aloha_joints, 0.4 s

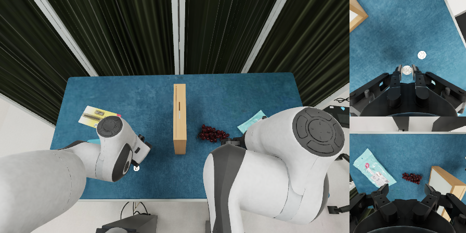R joints -22 -48 34 -157 30 123 121, 362 -163 296, 20 2 -98, -9 100 0, 85. L joints 1 -1 -7 -163 0 162 69, 359 216 61, 0 0 -100, -87 49 0, 23. Camera 193 10 867, 40 6 -92, 9 -100 -3
[0.022, -0.017, -0.116, -2.850, -0.002, 2.833, 1.212, 0.27, -0.378, -0.844, 0.596, -2.738, 0.517, 2.147, 2.108, 1.00]

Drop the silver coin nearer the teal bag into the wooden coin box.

[0.022, -0.051, -0.111, -2.762, -0.396, 2.659, 1.521, 0.00, -0.378, -0.844, 0.596, -2.738, 0.517, 2.147, 2.108, 1.00]
